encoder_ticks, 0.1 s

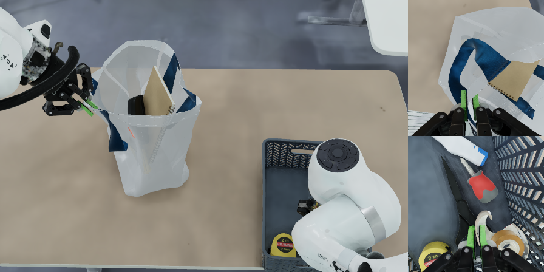R joints 10 -29 15 -161 -5 133 46, 334 -301 62, 11 -18 -98, -32 -94 14, 4. L joints -4 -8 -4 -120 -29 120 -39, 535 230 228, 9 -43 -90, 66 -65 38, 7. Camera -97 -26 1045, 56 0 -83, 0 -100 0
2165,1715,2216,211,1988,3563,2568,4,2007,1962,1999,683,1716,3409,1605,7

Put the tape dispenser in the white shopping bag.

2172,1693,2210,290,2005,3460,2550,0,2007,1962,1999,683,1716,3409,1605,0
